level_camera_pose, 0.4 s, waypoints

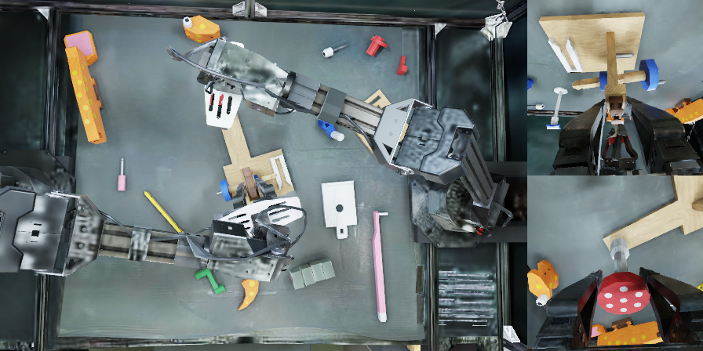R -35 731 192, -1 100 1, -15 1 -99, 45. L 18 733 19, -13 86 49, -96 2 -29, 22. Camera 846, 6 100 5, 100 -6 0
R491683298499600501485501401045 L505683255487586549404502471022

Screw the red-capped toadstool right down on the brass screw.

R491683298499600501485501401063 L504685255485587548405500470000
